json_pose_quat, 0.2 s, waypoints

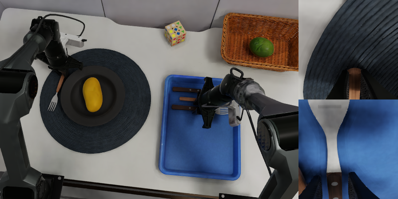R 311 -150 17, -1 30 -95, -100 -2 0, 24. L 393 321 17, -16 2 -99, -15 -99 0, 12. Camera 11 -20 956, 32 3 -95, 10 -99 0
{"right": {"position": [0.311, -0.150, 0.017], "rotation": [0.107, -0.705, 0.692, 0.109], "gripper": 0.024}, "left": {"position": [0.393, 0.321, 0.017], "rotation": [0.006, -0.994, 0.073, 0.079], "gripper": 0.012}}

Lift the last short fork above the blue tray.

{"right": {"position": [0.311, -0.149, 0.025], "rotation": [0.107, -0.703, 0.694, 0.108], "gripper": 0.025}, "left": {"position": [0.393, 0.320, 0.029], "rotation": [0.008, -0.995, 0.073, 0.067], "gripper": 0.000}}
